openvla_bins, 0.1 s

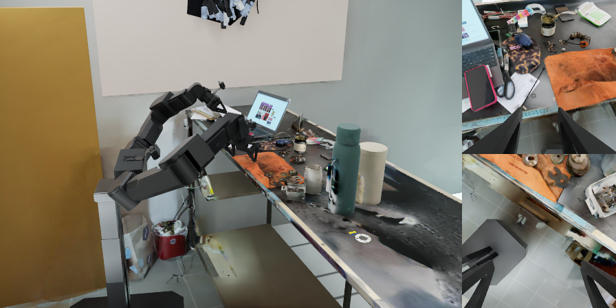R 50 10 1689, 23 77 60, 79 21 -57, 99. L -34 -216 2144, 76 57 32, 13 34 -93, 40. Base. Camera 756, 0 -94 -34

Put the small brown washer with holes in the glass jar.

128 128 128 128 128 128 252 128 128 128 128 128 128 101 132 128 128
